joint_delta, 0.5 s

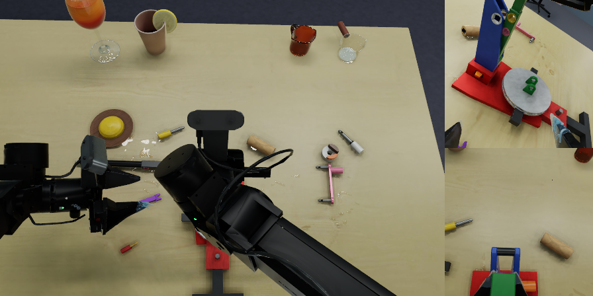R joints 48 111 95 -32 37 34, 421 -4 174, 79 -2 -62, -3 -100 -1, 12. L joints 1 105 64 -25 69 37, 365 140 116, 16 -93 -34, -85 -30 44, 69. Camera 158 -11 746, 42 0 -91, -1 -100 0

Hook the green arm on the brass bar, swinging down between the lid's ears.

R525464413582542500488 L500500500500500500502
